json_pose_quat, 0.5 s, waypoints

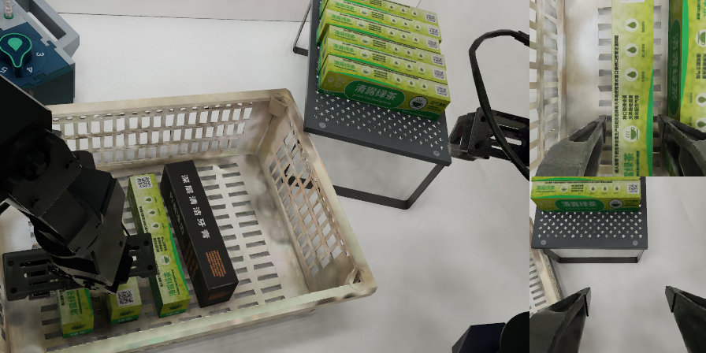R 221 -246 267, 59 -16 -79, -26 -97 0, 69. L 196 200 47, 36 9 -93, 14 -99 -5, 46. Camera -118 201 713, 54 -31 -78, -18 -95 26
{"right": {"position": [0.221, -0.246, 0.267], "rotation": [0.043, 0.939, -0.123, 0.319], "gripper": 0.069}, "left": {"position": [0.196, 0.200, 0.047], "rotation": [0.036, -0.980, -0.067, -0.184], "gripper": 0.046}}

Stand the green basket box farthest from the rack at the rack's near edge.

{"right": {"rotation": [0.043, 0.939, -0.122, 0.319]}, "left": {"position": [0.196, 0.201, 0.046], "rotation": [0.037, -0.980, -0.065, -0.184], "gripper": 0.000}}
